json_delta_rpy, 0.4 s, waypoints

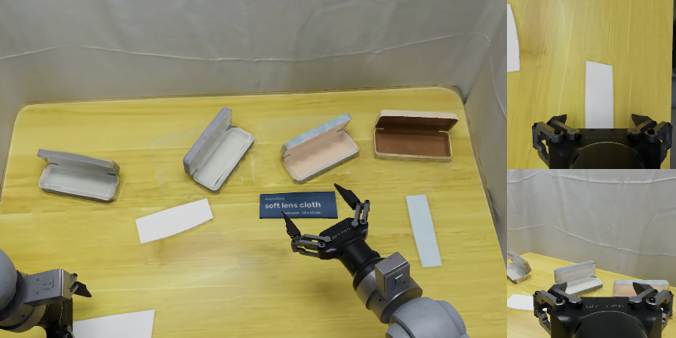R 426 -223 178, 95 15 -27, 16 -99 1, 102. L 381 194 48, -5 -26 -96, -98 20 0, 102. Camera 90 0 1012, 44 -16 -88, -35 -94 0

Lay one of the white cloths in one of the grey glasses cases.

{"left": {"position": {"x": -1.9, "y": -1.6, "z": -20.8}, "rotation": {"roll": 4.5, "pitch": -0.9, "yaw": 0.1}, "grip": 0.63}}
